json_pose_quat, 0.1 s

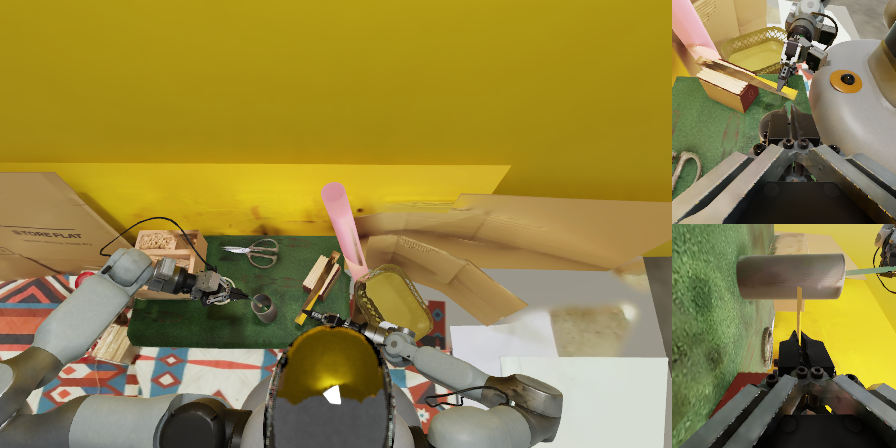R 305 103 76, 30 95 -7, 3 6 100, 2. L 301 243 210, -3 -86 -51, -100 1 4, 3. Camera 53 3 1261, 42 2 -91, 8 -100 1
{"right": {"position": [0.305, 0.103, 0.076], "rotation": [0.100, 0.113, 0.723, 0.675], "gripper": 0.002}, "left": {"position": [0.301, 0.243, 0.210], "rotation": [0.362, 0.619, -0.611, 0.335], "gripper": 0.003}}

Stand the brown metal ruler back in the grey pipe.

{"right": {"position": [0.300, 0.111, 0.099], "rotation": [0.096, 0.116, 0.723, 0.674], "gripper": 0.000}, "left": {"position": [0.301, 0.246, 0.182], "rotation": [0.370, 0.617, -0.604, 0.344], "gripper": 0.000}}
